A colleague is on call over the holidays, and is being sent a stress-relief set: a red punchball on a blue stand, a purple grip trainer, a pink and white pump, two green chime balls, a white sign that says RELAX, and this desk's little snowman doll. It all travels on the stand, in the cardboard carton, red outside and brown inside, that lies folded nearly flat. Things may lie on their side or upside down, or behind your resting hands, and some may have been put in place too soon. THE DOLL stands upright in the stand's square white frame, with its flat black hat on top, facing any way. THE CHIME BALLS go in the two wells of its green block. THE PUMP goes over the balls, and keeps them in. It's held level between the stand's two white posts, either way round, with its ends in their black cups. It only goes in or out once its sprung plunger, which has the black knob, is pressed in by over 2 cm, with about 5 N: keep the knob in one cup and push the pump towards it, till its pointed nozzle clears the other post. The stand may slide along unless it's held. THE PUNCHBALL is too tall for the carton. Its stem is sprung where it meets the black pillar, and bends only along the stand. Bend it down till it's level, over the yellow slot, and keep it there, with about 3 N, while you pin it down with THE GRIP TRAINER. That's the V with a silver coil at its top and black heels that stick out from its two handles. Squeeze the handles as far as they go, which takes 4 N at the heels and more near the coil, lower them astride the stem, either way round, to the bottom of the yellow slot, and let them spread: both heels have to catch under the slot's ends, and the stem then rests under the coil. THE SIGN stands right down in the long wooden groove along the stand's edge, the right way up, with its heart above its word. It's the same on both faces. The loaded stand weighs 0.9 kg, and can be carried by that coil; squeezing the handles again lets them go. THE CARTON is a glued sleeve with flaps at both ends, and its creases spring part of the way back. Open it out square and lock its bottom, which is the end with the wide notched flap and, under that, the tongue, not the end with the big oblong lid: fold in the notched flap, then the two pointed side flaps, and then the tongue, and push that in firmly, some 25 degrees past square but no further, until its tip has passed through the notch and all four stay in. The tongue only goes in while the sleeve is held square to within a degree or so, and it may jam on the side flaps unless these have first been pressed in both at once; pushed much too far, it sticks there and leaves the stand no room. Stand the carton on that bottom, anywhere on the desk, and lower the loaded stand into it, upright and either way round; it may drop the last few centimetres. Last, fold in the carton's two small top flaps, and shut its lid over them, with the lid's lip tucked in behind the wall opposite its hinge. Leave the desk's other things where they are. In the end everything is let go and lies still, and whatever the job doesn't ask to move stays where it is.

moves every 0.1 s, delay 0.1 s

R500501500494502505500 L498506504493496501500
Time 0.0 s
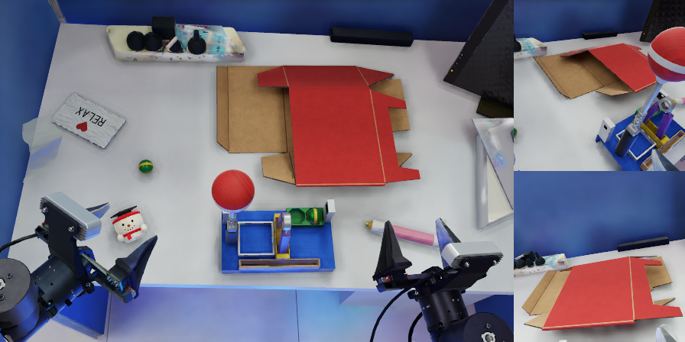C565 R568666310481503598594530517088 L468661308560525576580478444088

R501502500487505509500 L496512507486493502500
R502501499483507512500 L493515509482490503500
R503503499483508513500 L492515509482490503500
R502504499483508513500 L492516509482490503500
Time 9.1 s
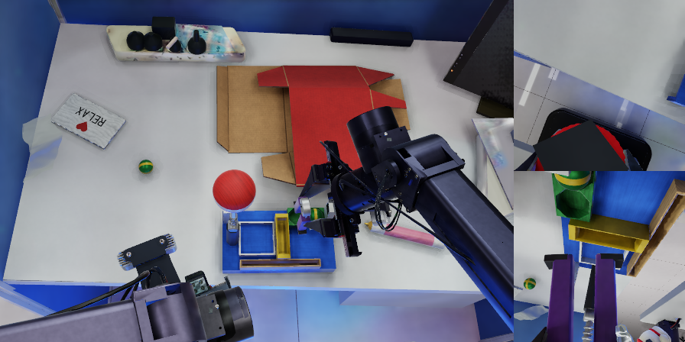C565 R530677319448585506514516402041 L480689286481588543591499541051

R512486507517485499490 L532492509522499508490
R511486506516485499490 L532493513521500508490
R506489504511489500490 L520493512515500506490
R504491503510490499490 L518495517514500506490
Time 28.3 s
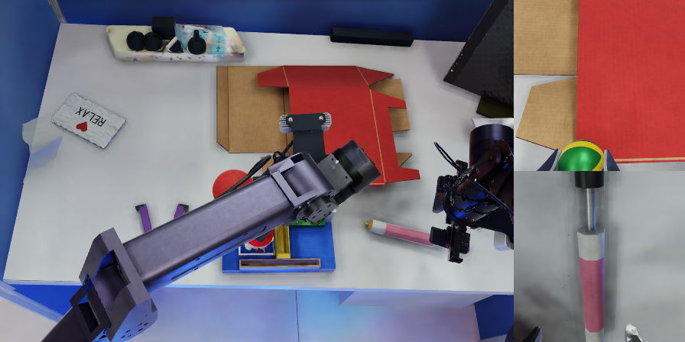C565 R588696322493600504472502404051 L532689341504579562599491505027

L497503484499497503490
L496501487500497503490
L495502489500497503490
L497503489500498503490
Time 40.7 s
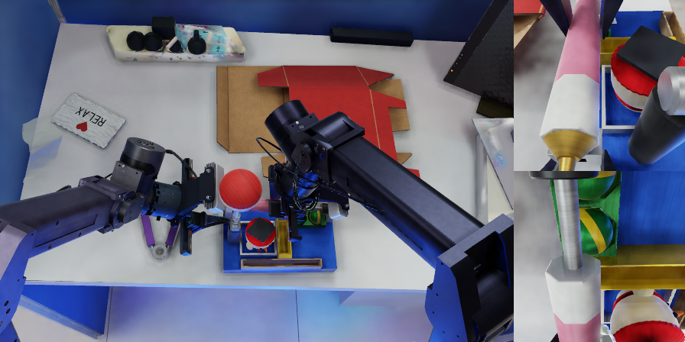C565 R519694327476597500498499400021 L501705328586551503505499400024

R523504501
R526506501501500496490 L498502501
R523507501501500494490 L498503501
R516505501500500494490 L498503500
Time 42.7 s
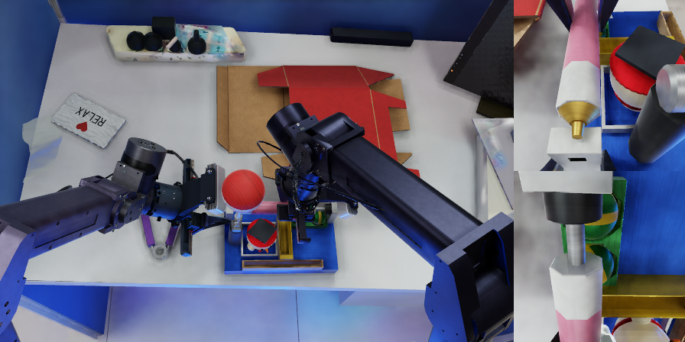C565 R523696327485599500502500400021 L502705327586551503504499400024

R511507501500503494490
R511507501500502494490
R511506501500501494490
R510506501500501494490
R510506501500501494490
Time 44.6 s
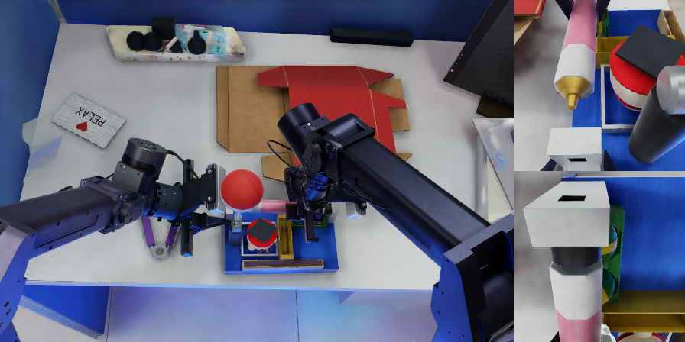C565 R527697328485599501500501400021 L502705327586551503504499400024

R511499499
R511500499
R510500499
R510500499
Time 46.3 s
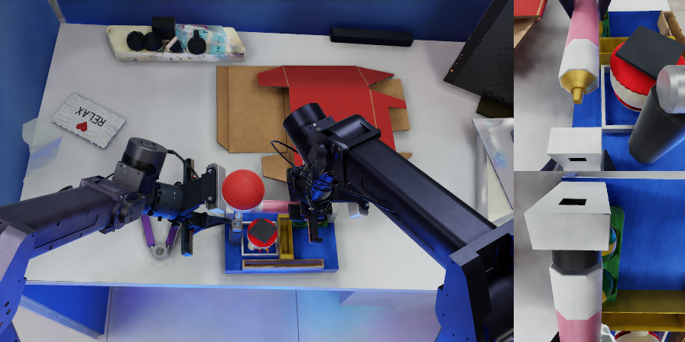C565 R527697328485599500502500400021 L502705328586551503504499400024

R508505500500501489490
R506504500500501490490
R504503500500501493490
R504501499500500495490
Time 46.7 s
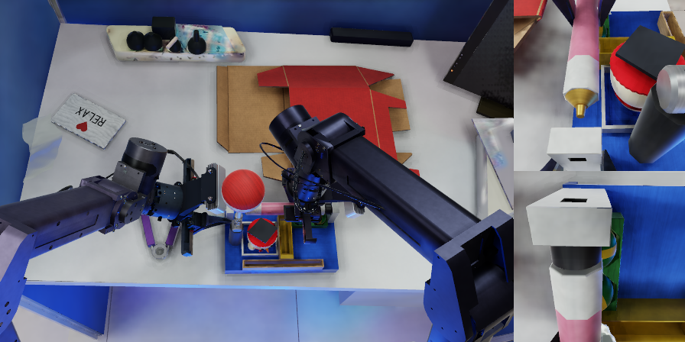C565 R527698328493600501501501400021 L502705328586551503504499400024

R504500499
R504500499
R505500499
R504500499
R504500499
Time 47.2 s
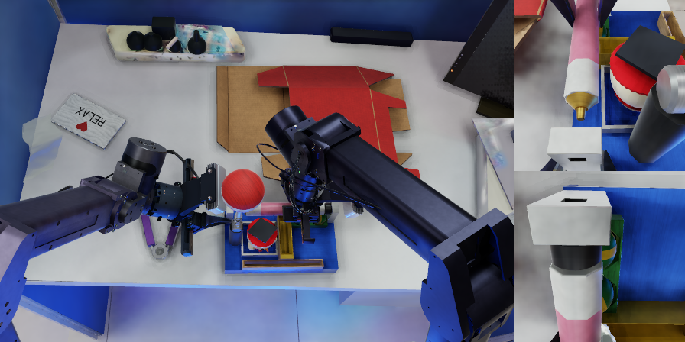C565 R527698328495600501501501400021 L502705328586551503504499400024

R504500500
R504500500
R503500500
R503500500
R503500500
R503500500
R503500500
R503500500
R503500500
R500500500
R496499500
R493498499500500500490
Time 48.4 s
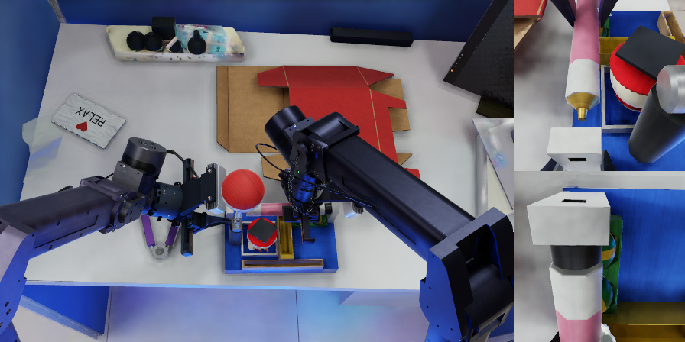C565 R527698328497600500501500400021 L502705328586551503504499400024

R490497499
R487497499
R486497499
R486497499
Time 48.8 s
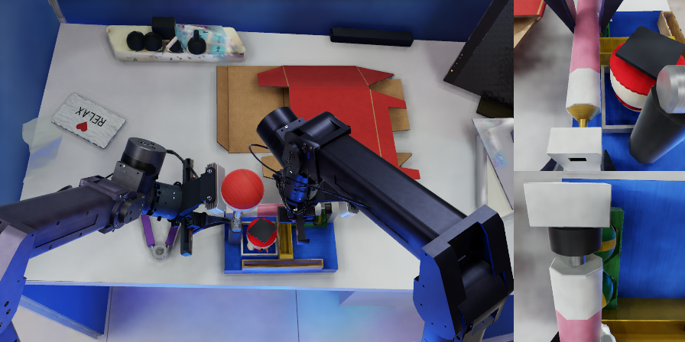C565 R525699328498600500502500400021 L501705328586551503504499400024

R486497499
R488497499500500503490
R489497499500500504490
R489497499500500505516 L501500500501500500521
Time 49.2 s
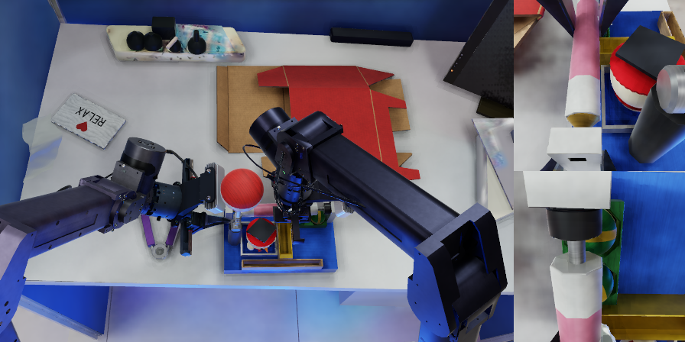C565 R524699328500600500502500400021 L501705328586551503504499400024

R489497499500500505516 L501500500501500500521
R488497499500500506512 L501501499501501500514
R478497498499499510500 L501504499
R480497498498499510500 L501503499
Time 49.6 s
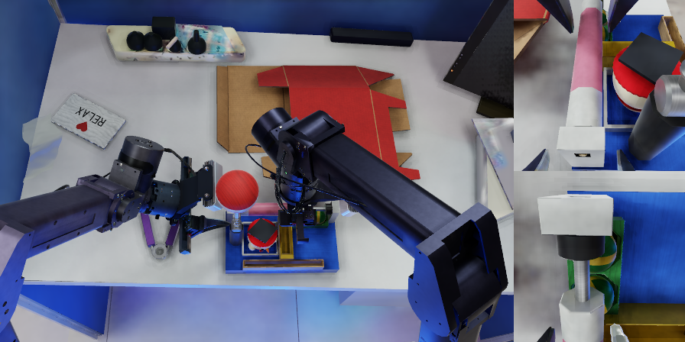C565 R527699328504600501500501400035 L501704328587549504505499400043

R485497498498499508500 L501503499
R489498498499499505500 L500503500
R496476499500498503500 L483490500500497501500
R500453500502497502500 L466476500500495501500
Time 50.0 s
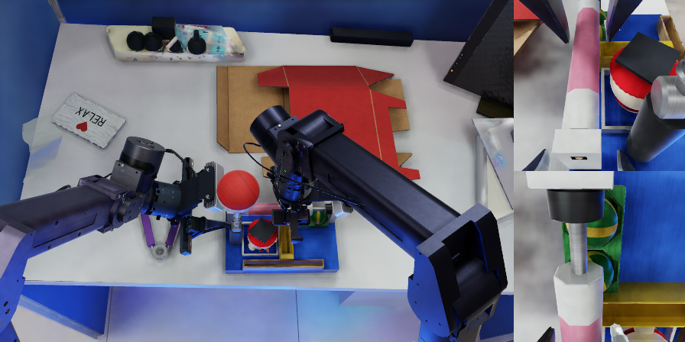C565 R523697328497600500500500400035 L501704328587550503504499400043

R506449500505491500500 L469475501500488501500
R511458500508485499500 L483485498498484501500
R509479500505489498500 L494495499498488501500
R508483503507488499506 L496495504499485500507
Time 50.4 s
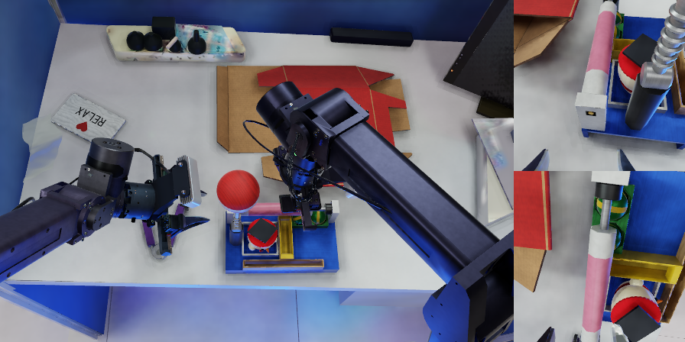C565 R524680329495600508511508401035 L491696328584551515518499402043

R509482504509484499506 L496495504499481500507
R511476507512481500506 L498494505499478499507
R510477508513481499500 L498494507499478499500
R509480507513481499500 L497496505499477500505
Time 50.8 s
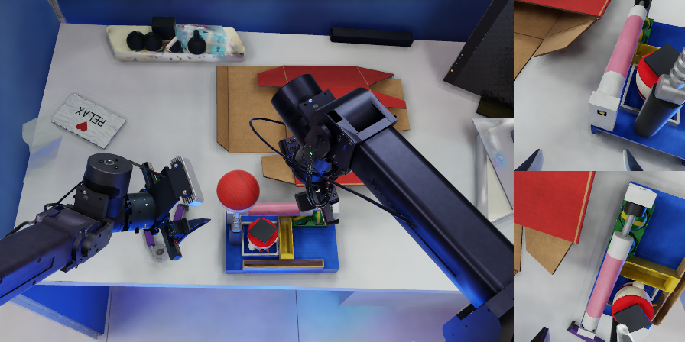C565 R528671330491598520532522408043 L490695328578553535542498409053

R507481506513481499500 L495496504499477500500
R506481506513481499505 L493498502499476499505
R504482506513480499505 L492500501500476499500
R503484505513480500505 L490501498500476499505
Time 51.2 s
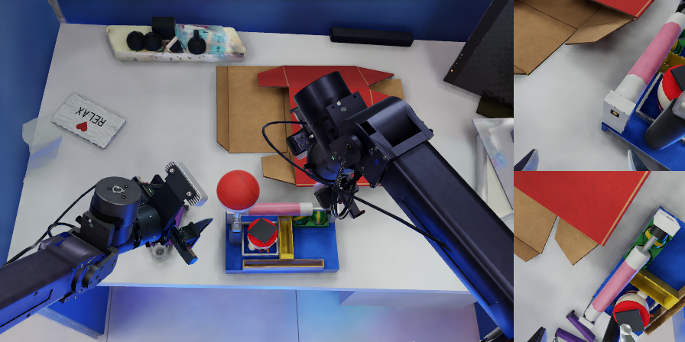C565 R530664331485593532552535422047 L488695327564554554565498424059

R502485504513480500500 L488501497500476499500
R500485504513481500500 L486502495499476499505
R499485503513481500500 L484503493499476499500
R499486503514480500505 L482506490499476499505
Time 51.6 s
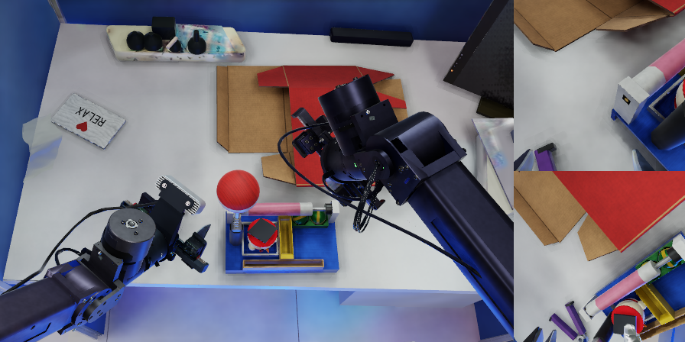C565 R532660331478589541566544440050 L485696324550555567581497442064

R498486503514480500505 L480509488499476500500
R497486502514480501506 L478510486499475500505
R497486502514480501500 L477510485499475500500
R496487501514480500500 L476511484499475500505
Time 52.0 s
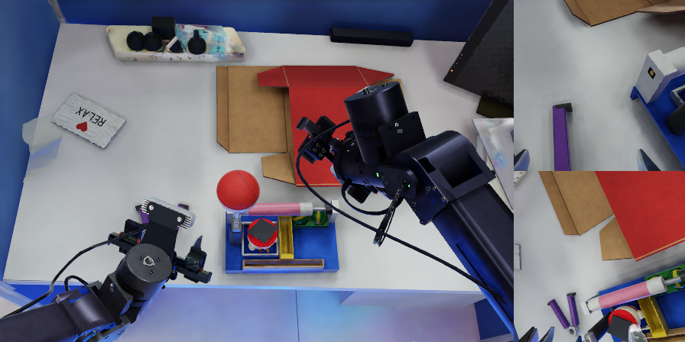C565 R532655331467581547577553464056 L479700317530557577594498465070

R495487501514480500500 L475511483500475500500
R495487500514480500505 L474511482500475500505
R495487500514480501505 L474512482500475501500
R494488500514480501505 L481506490501482500500
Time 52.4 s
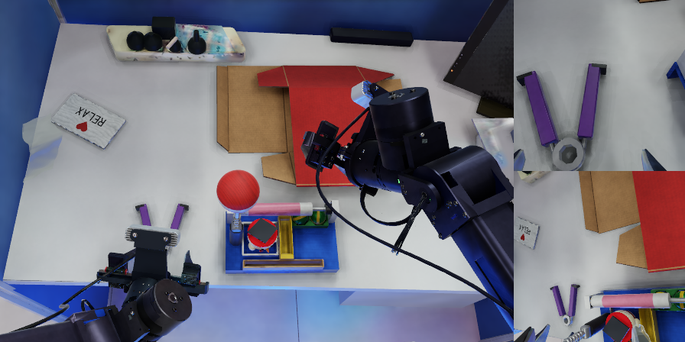C565 R532651330453573550582557495061 L471705308505559581600498495076

R494488500514480501500 L488500498502490500500
R494488499515480500500 L494497502502495500500
R494488498515480500500 L496497503502497501500
R493488498515479501506 L495498503502498501500
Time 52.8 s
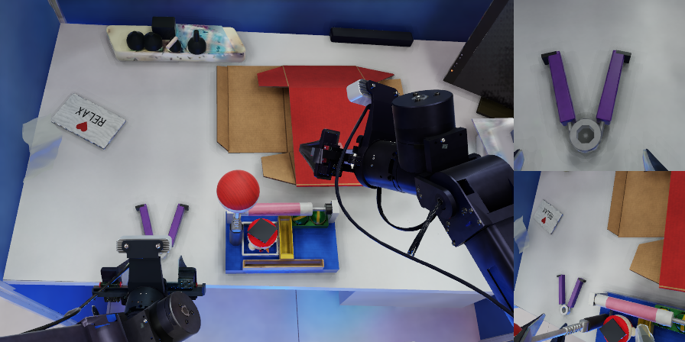C565 R531648329441565548580556522063 L470706307500559581600497502077

R493489497515479501506 L495498502502498501500
R492489496515480501505 L497498502
R492489496515480501500 L498498501
R492490496515480501500
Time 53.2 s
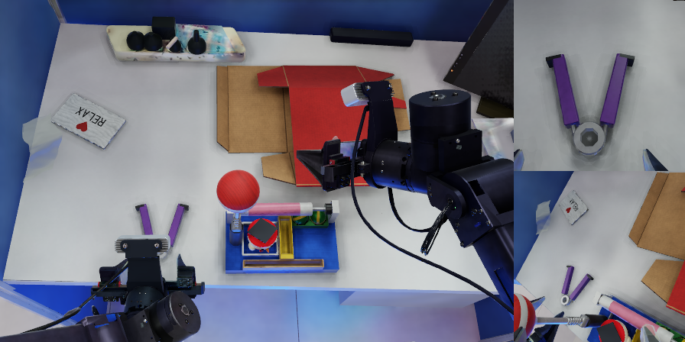C565 R530646328430557543571551549070 L469705307498558582600498503077

R492492495514479501500
R491494494514479501506
R490494493514479501506
R490494492514480501505
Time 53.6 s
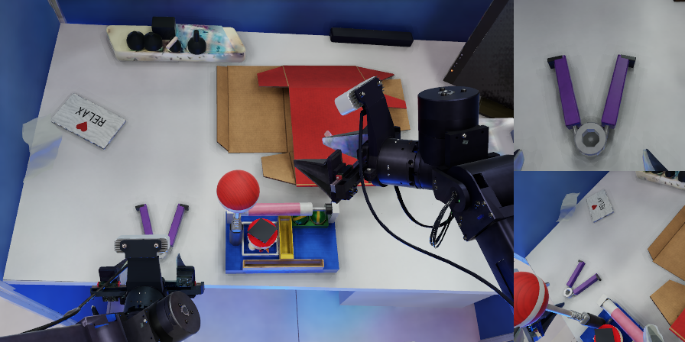C565 R528644326421551533556541571075 L469705308498558582600498504077

R490495491514480501500
R489496490514480502500
R488498489514479502500
R486500489514479502506
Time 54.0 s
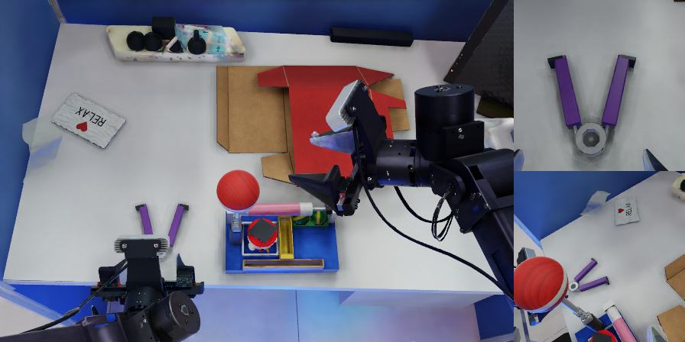C565 R525644323414546521537529588077 L469705308498558582600498504077

R485501487513480502506
R486500488513481502505
R488500489511483502500
R490500491509486502500
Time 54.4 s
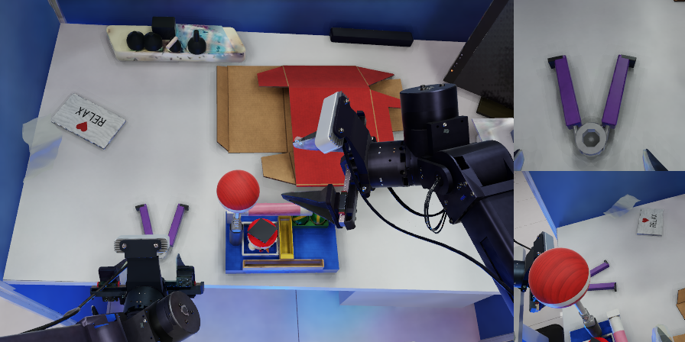C565 R522646320411544510520517596084 L469705308498558582600498504077

R494498493506491502500
R494497494505492503500
R493498494505491503500
R492499493505490502500
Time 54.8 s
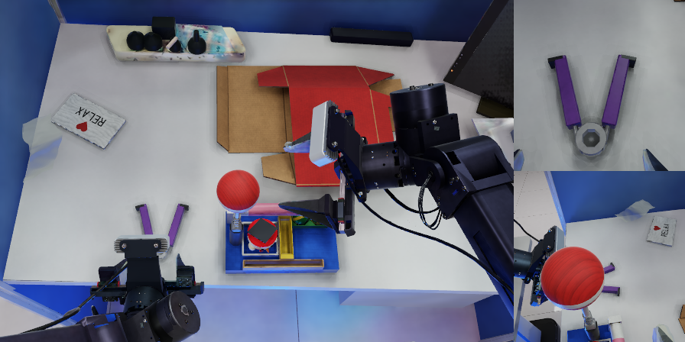C565 R520646318410543504509510599084 L469705308498558582600498504077

R492499493506490502500
R494498494505491503500
R496497496503494503500
R497497497501497503500
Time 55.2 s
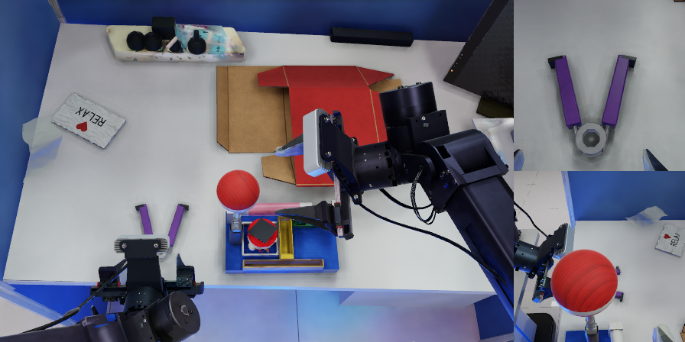C565 R518647317410543498500504600084 L469705308498558582600498504077

R498496498500498502500
R498496498500498502500
R498496498500498503500
R498497498500498503500
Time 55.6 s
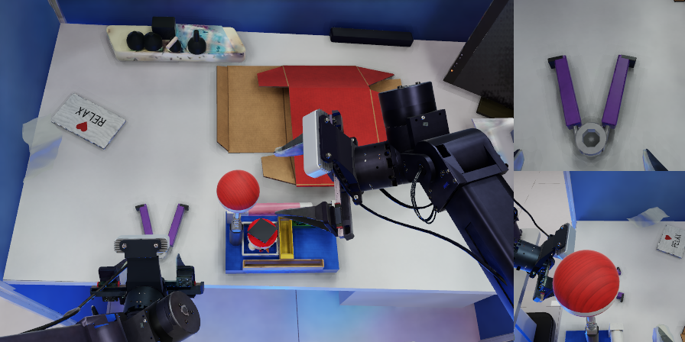C565 R518647317410543498499504600084 L469705308498558582600498504077

R498498499
hold
hold
hold
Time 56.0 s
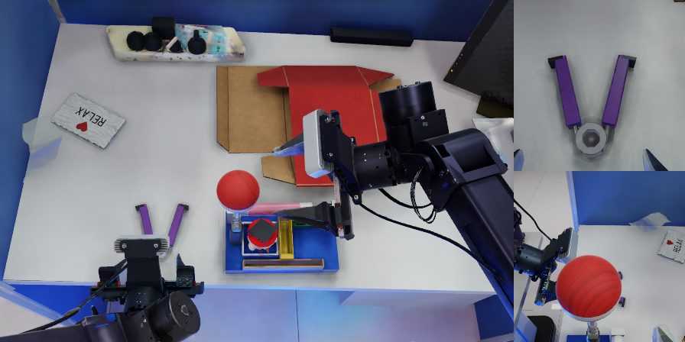C565 R517646316409541497498504600084 L469705308498558582600498504077

hold
hold
R486507500 L500507510
R473513500 L500514520
R472513502500501499500 L503516520
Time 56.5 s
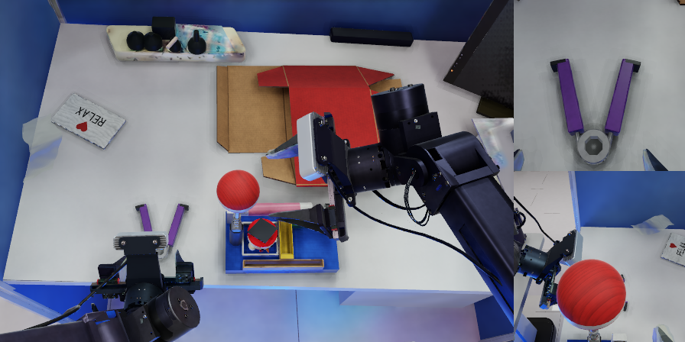C565 R514648315409540495496503600084 L468706310496557582600498506077

R476511505500502498500 L506516519500503499500
R476511504 L505516521500503499500
R486508504500503499500 L504514518500503499500
R495503505500503499500 L505509514500503498500
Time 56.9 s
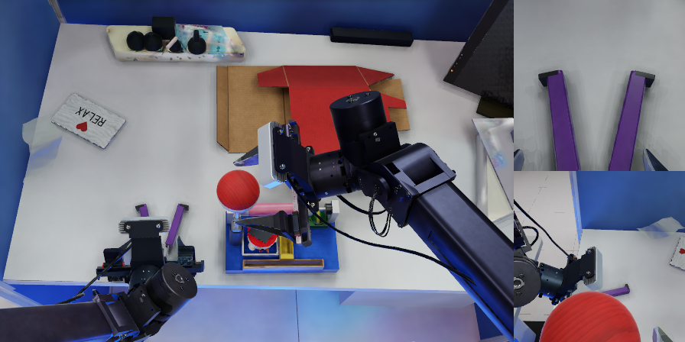C565 R503653314409541493494504600084 L467713319495557582600499506077

R500500504500502499468 L505505506499503499500
R501500504500502499468 L505502502
R501500503500502499481 L504502500
R501500501500502499493 L503502499
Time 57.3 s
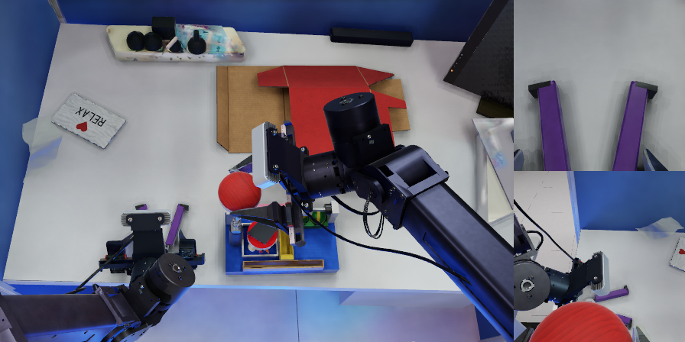C565 R503653315409541494496504600060 L468714321497557582600498505077

R501500501500501499493 L503502499
R501500501500501499493 L503502499
L502501499500501499460
L501501499500501499460
